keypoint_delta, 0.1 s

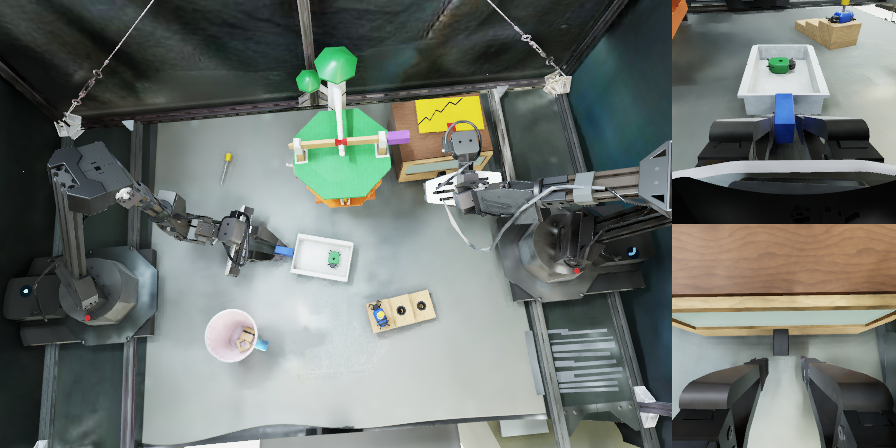R 233 961 376, -6 86 50, 99 0 11, 27. L -135 1003 236, 93 32 -18, -19 -1 -98, 16. Camera 1019, -1 96 28, 100 1 0

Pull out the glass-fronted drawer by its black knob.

R498504503494498500503499502 L500500500503500516497500485
